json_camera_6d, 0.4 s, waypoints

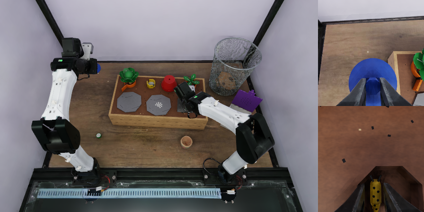R 140 -1 966, 3 2 100, 100 3 -3, 20. L -316 -189 882, 5 -21 98, 100 5 -4, 15. Camera 938, 0 -53 -85
{"right": {"position": [0.140, -0.001, 0.966], "rotation": [0.035, -0.999, 0.018, 0.999, 0.035, -0.030], "gripper": 0.020}, "left": {"position": [-0.316, -0.189, 0.882], "rotation": [0.037, -0.978, -0.208, 0.998, 0.046, -0.037], "gripper": 0.015}}

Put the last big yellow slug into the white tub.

{"right": {"position": [0.141, 0.004, 0.970], "rotation": [0.033, -0.999, 0.031, 0.999, 0.032, -0.018], "gripper": 0.020}, "left": {"position": [-0.316, -0.189, 0.882], "rotation": [0.038, -0.978, -0.207, 0.998, 0.046, -0.037], "gripper": 0.000}}
